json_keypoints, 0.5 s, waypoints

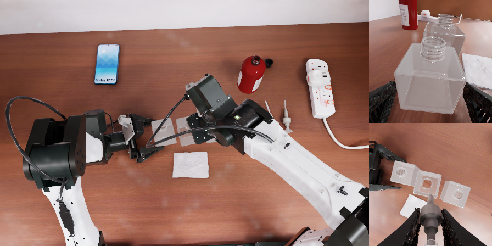R 316 -20 183, 41 22 -89, 40 -92 -4, 23. L 346 108 26, 22 -96 -20, -97 -23 5, 81. Camera 12 24 899, 39 0 -92, -3 -100 -1
{"right": {"points": [267.0, -46.4, 289.5, 307.9, -0.8, 184.1, 325.1, -40.1, 182.5]}, "left": {"points": [320.1, 222.2, 49.5, 297.4, 95.8, 28.5, 395.4, 119.4, 23.0]}}

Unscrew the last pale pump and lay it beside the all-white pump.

{"right": {"points": [246.3, -113.9, 298.7, 311.7, -74.9, 204.6, 322.2, -105.1, 204.8]}, "left": {"points": [316.5, 244.8, 95.5, 292.9, 118.8, 72.7, 391.8, 141.2, 71.7]}}
